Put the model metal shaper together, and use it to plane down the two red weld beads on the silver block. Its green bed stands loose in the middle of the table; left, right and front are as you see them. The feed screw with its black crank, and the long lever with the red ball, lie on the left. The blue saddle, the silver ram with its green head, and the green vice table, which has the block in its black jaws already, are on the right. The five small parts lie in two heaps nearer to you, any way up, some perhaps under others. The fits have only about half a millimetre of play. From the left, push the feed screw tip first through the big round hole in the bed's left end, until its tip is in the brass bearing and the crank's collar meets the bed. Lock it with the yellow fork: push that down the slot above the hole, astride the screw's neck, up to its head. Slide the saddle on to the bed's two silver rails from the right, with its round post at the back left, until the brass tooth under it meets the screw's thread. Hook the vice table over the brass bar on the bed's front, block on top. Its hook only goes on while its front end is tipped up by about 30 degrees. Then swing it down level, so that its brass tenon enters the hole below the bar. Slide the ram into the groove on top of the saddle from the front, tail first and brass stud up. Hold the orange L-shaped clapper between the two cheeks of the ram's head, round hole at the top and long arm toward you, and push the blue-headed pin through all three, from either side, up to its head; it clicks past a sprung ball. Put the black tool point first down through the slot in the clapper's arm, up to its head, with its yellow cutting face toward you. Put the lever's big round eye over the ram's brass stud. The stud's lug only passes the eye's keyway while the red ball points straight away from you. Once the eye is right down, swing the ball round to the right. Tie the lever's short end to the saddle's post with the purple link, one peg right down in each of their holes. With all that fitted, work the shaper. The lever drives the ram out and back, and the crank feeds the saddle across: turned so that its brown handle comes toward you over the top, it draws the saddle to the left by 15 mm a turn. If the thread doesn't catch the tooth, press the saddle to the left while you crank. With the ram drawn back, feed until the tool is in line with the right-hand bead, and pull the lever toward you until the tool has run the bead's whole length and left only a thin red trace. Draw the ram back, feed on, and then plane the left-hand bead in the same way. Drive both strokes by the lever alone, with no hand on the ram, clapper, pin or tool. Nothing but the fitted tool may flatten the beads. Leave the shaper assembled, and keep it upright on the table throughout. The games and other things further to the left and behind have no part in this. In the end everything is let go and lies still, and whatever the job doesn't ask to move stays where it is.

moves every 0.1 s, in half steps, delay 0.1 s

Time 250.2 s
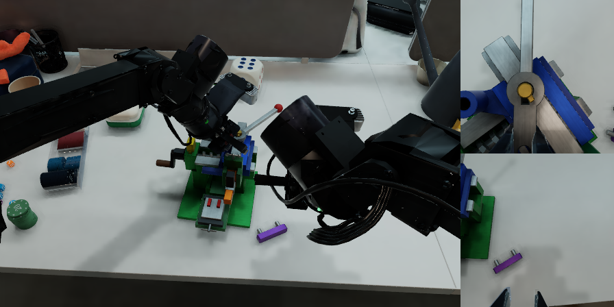C547 R532600332510578562599499486020 L500619372539586534567499426016

L496506508500546502490
L496506508502546500490
L500506506502530500490
L502506502500514500490
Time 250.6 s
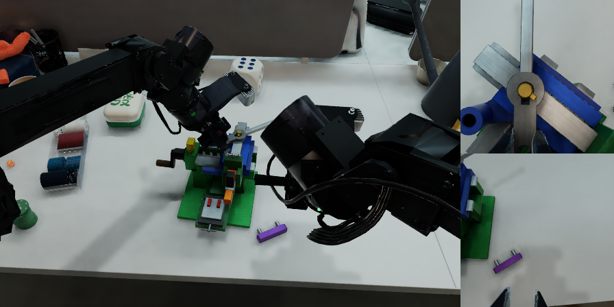C547 R532600332510578562599499486020 L499619374547586522545498411016

L500506502
L500506502
L500506502
L500506500
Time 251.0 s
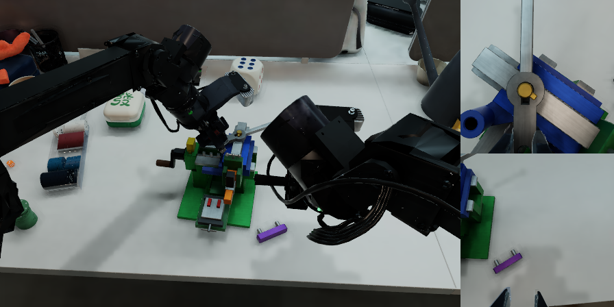C547 R532600332510578562599499486020 L499619374547586521542499409016

L502506500
L500506500
L500504502
L500504500
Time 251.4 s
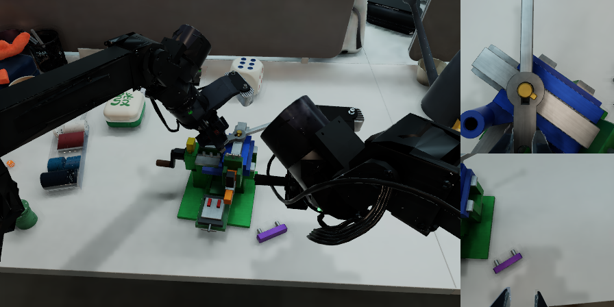C547 R532600332510578562599499486020 L499619374548585521542498409016

L500504500
L500504500
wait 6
R518494493502494496500 L502504500500500500514
R535486484502486492500 L500504500500500502510
R571472470505474484500 L500502500500500500508
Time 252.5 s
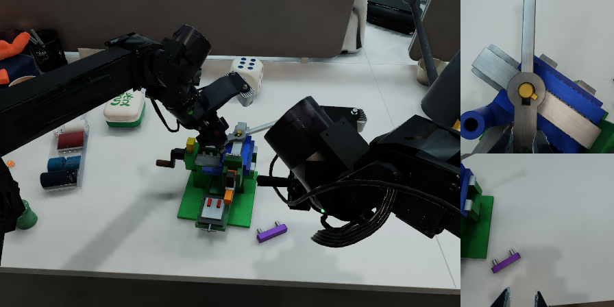C547 R534600332510577563599498487020 L498621375547586521542499409021

R592464457505464476500 L502488494
R598462453505460472500 L491468488
R592468455505460472500 L479448483
R572478462501464476500 L475440471502508502540
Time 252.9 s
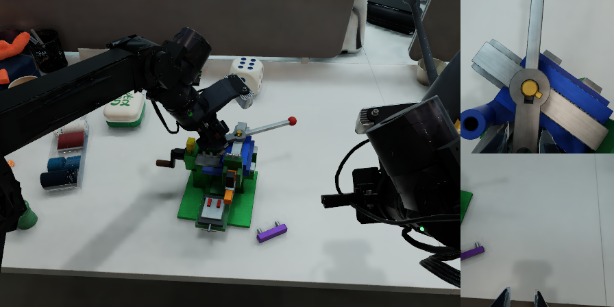C547 R552591325508572569599485503020 L497620374546586520543499410025

R553482471501468480500 L476442465504514508540
R531492480499474486500 L487462435511532523540
R519496485499480490500 L494476412516546535529
R506500494498486496500 L505490400520558545517
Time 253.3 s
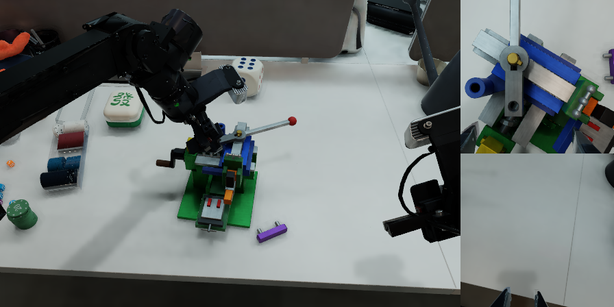C547 R564587320506570571595474517020 L494611367541589519531506405075

R498504498498492498500 L505502404522562549506
R492504500 L510518417525564553500
R492502500 L514524427525566553500
R496502500 L525536443525566553500
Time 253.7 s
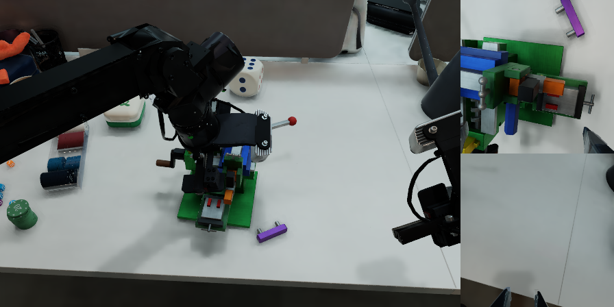C547 R564587319505570571594473520020 L497612349521596520488523404086

L534548452523564555500
R496502500 L548566464523564555500
R496502500 L559570469525564553500
R496502500 L567572481524560549500
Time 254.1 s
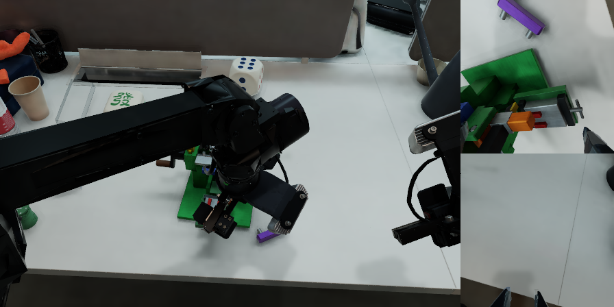C547 R564587319505570571594473521020 L505623340500595530442524422086

L576572492524556545500
L564562499520544535500
L550548499515536529500
L532528502511524521500
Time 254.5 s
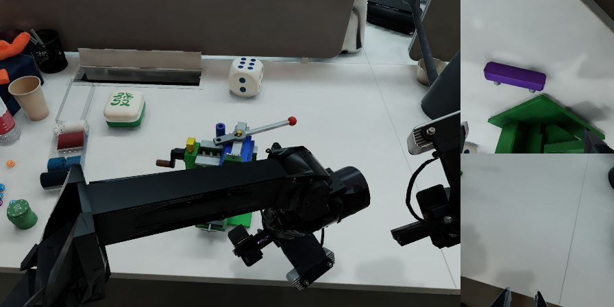C547 R564587319504570571594473521020 L519637337489589543415514449086

L522518501509518518500
L506508500505510512500
L498500500502504506500
L494494500
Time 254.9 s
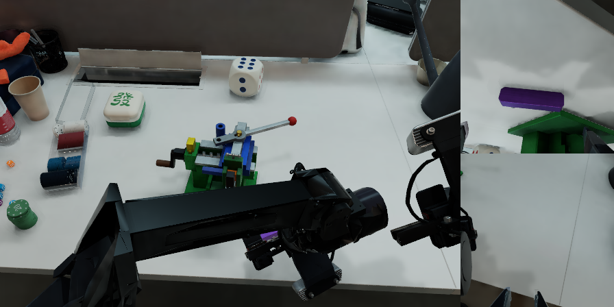C547 R564587319504570571594473521020 L523641337487587548410509458086

L494494500
L496496500
L496494502
L496496500
L498498500
hold
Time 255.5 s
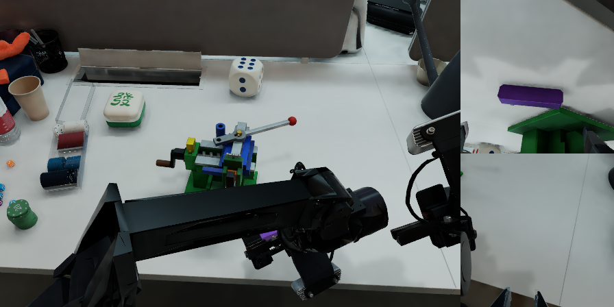C547 R564587319504570571594473521020 L523641338486586549410509458086

hold
hold
hold
L497516512500502506500
L493530520499502510500
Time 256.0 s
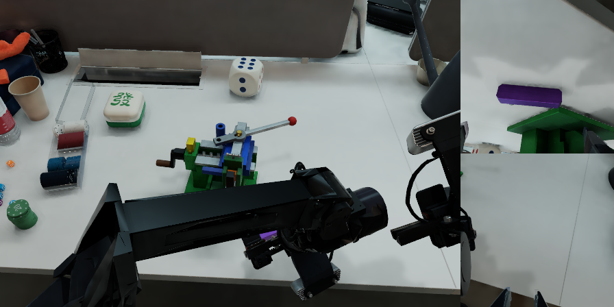C547 R564587319504570571594473521020 L523641338485586549409508459086

L491538524499500512500
L491532520499500512500
L495518510498500508500
L494514508
